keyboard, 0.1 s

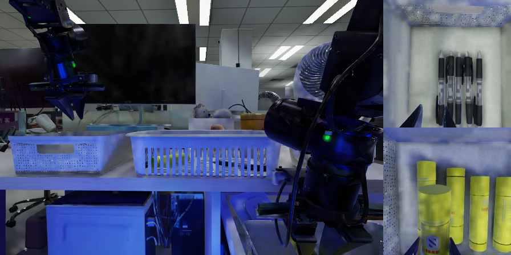R 168 185 294, 1 95 32, 100 0 -3, 23. L -288 -20 537, 0 89 46, 100 0 -1, 19. Camera 103, 0 2 100, 100 0 0

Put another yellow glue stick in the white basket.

R> d1 f8 w1 x23
